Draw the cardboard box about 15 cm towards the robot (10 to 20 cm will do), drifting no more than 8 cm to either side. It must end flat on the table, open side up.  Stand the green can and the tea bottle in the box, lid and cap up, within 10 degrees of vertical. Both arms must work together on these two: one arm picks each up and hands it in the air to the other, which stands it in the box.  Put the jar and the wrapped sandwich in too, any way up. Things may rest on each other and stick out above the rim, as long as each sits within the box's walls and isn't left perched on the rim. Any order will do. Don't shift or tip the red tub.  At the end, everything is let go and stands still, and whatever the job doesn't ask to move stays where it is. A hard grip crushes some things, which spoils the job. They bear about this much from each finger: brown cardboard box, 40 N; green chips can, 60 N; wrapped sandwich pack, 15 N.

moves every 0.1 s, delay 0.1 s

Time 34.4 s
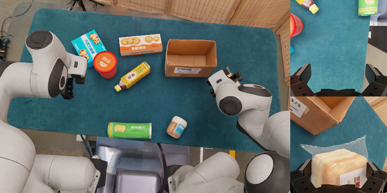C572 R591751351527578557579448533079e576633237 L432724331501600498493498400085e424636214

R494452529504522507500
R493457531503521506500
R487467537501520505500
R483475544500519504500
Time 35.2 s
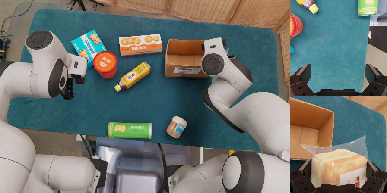C572 R581742370536584541592461500079e562631248 L432724331501600498493498400085e424636214

R472523574490515497500
R474521572492514497500
R481515559494510496500
R487508547496507497500
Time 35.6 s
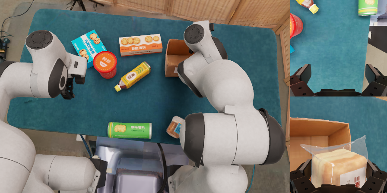C572 R573749384539588527592462491079e546634268 L432724331501600498493498400085e424636214

R495500533498504498500
R499493522
R501489515
R499488512
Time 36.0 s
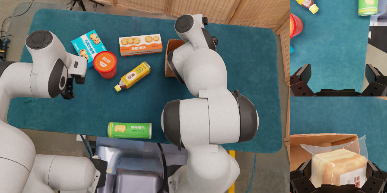C572 R572753392543587523590458488079e537639278 L432724331501600498493498400085e424636214

R497488510
R495489510
R495490509
R496493506
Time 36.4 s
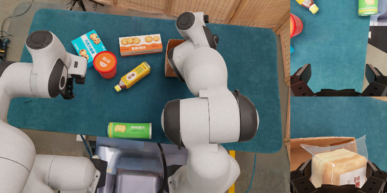C572 R571751394543588523590459487079e537639278 L432724331501600498493498400085e424636214

R498497502
hold
R501502498
R501502498
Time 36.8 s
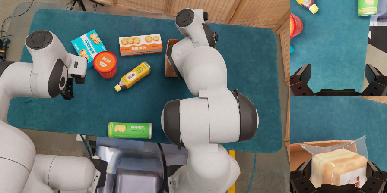C572 R571750395542588523591459487079e537639278 L432724331501600498493498400085e424636214

R501501499
R500501499
R500501499
R499501499
R499501499
R500501499
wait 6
R500505499
R500511499
R501523499501501500500
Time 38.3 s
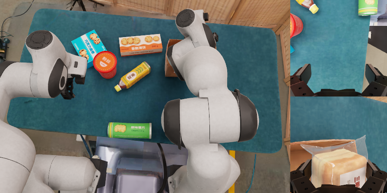C572 R571750394543588522590459488079e537640278 L432724331501600498493498400085e424636214

R501534500
R501544501
R500551503
R499553504502502500500
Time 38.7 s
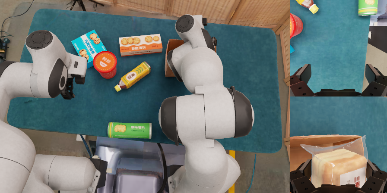C572 R572759393542588522591459489079e536642282 L432724331501600498493498400085e424636214

R499554505502502500500
R499550505
R499546506501502500500
R500539507500502500500
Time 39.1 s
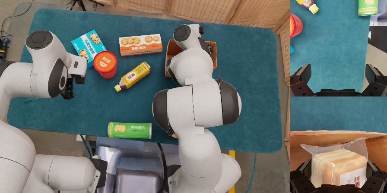C572 R571775392542588521591459489079e532649290 L432724331501600498493498400085e424636214

R499533509499502500500
R499527511499502499500
R499524511498502499500
R499519511
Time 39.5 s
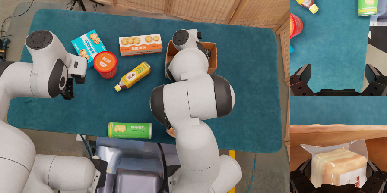C572 R571784391542589518591459489079e531654295 L432724331501600498493498400085e424636214

R499515511
R500509510
R500504509
R499501509
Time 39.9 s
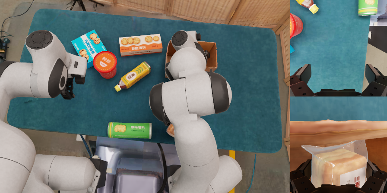C572 R571788392542589516591459490079e530656297 L432724331501600498493498400085e424636214

R499500509
R499500508
R499500508
R500501507
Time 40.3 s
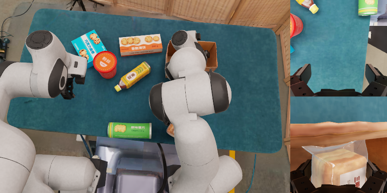C572 R571787392542589517591459490079e530656298 L432724331501600498493498400085e424636214

R500501505
R500501503
hold
hold
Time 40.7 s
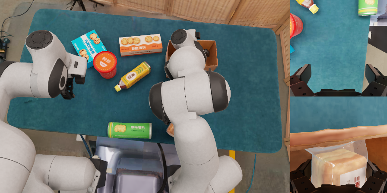C572 R571788394543589517590458489079e530657298 L432724331501600498493498400085e424636214

hold
hold
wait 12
R500499498499500500506
R500499498499500500506
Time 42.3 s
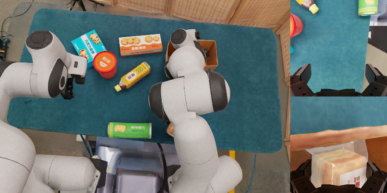C572 R571788394543589517590458488080e530658298 L432724331501600498493498400085e424636214

hold
hold
R497495499
R496492498
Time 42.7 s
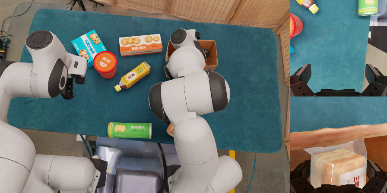C572 R572788394543589516590458488085e530657298 L432724331501600498493498400085e424636214

R491480497
R486469495
R481453492
R477440488500499501500
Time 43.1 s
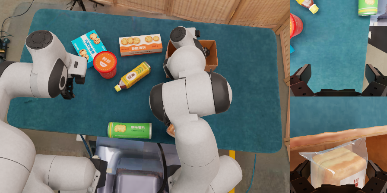C572 R570783394543589515590458488085e531655296 L432724331501600498493498400085e424636214

R479437482502507503500
R481440476503515506500
R487455469504530510462
R491470465505542514462
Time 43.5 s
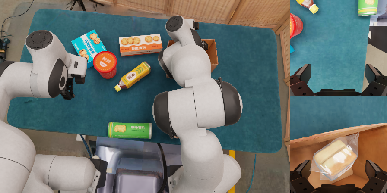C572 R563765392542590514590461479083e533646286 L432724331501600498493498400085e424636214

R493484462506552518465
R495492463507558520474
R495495463508561520484
R495495463508562520494
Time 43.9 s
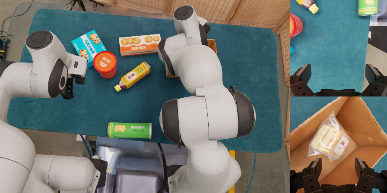C572 R561758383529596501572479434049e537640279 L432724331501600498493498400085e424636214

R494494464508561520500
R493493465508560520500
R493494470507548517500
R493496475505537513500
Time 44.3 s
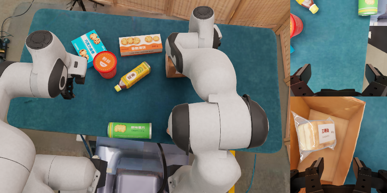C572 R561756374508600497517496402047e543636273 L432724331501600498493498400085e424636214

R493499483504523509500
R494501490503513505500
R495503495503506503500
R496505498503503501500
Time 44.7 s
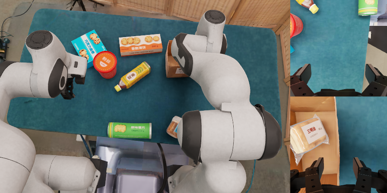C572 R560754370501600498500498400047e546634268 L432724331501600498493498400085e424636214

R497505499503502501500
R497505500502502501500
R498504499
R499502500
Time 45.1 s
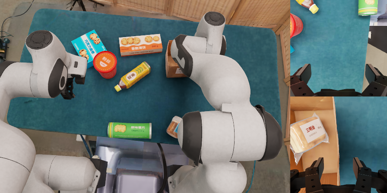C572 R559755370500600499498499400047e546634268 L432724331501600498493498400085e424636214

hold
hold
hold
hold
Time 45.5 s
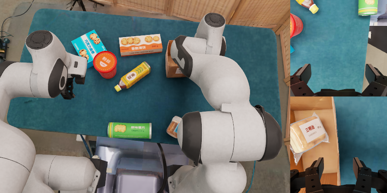C572 R559755370500600500498500400047e546634268 L432724331501600498493498400085e424636214

R500508500
R500516501500498500500
R501532501500496499500
R502547502500493499500
R503550502499492498500
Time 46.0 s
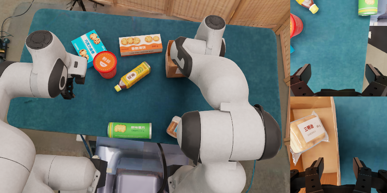C572 R558760370498600501498501400047e544635270 L432724331501600498493498400085e424636214

R505548503499493497500
R506534504499494497500
R505521505499495498500
R504510505499496499460
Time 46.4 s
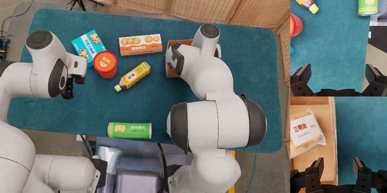C572 R558770369500600501501501400047e541637275 L432724331501600498493498400085e424636214

R504505506499496500460
R503503506499497500460
R503503506499497500466
R503503505499497500475
